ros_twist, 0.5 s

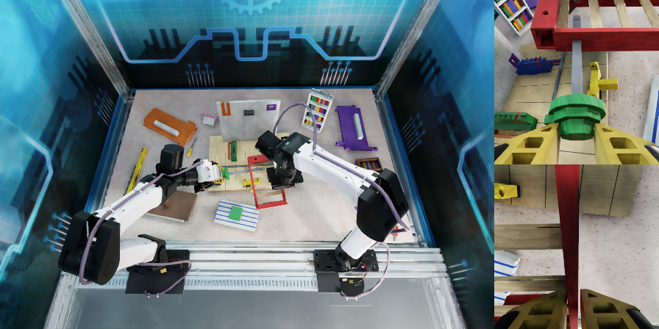R 218 -104 123, 4 -1 -100, 17 -99 2, 6. L 255 100 131, 29 -83 -48, -94 -16 -29, 21. Camera -152 -7 942, 48 2 -88, 0 -100 -2

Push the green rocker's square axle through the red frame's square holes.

right_twist: {linear: {x: 0.000, y: -0.001, z: 0.000}, angular: {x: 0.00, y: 0.00, z: 0.00}}
right_gripper: {position: 0.000}
left_twist: {linear: {x: 0.003, y: -0.036, z: 0.000}, angular: {x: 0.00, y: 0.00, z: 0.00}}
left_gripper: {position: 0.000}
